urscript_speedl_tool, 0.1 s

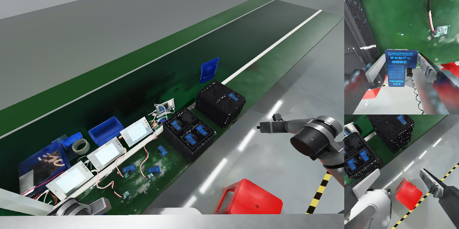R 427 620 420, 0 83 55, 100 -1 2, 68. L -341 882 112, -2 100 8, 86 -3 51, 50. Base. Camera 985, -1 78 62, 100 1 0

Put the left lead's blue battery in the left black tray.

speedl(in_tool([0.000, 0.000, 0.000, 0.00, 0.00, 0.00]), a=5) # right
rq_move(36) # right
speedl(in_tool([0.039, -0.111, -0.055, 0.10, 0.11, -0.53]), a=5) # left
rq_move(141) # left
set_base([0.000, 0.000, 0.00])
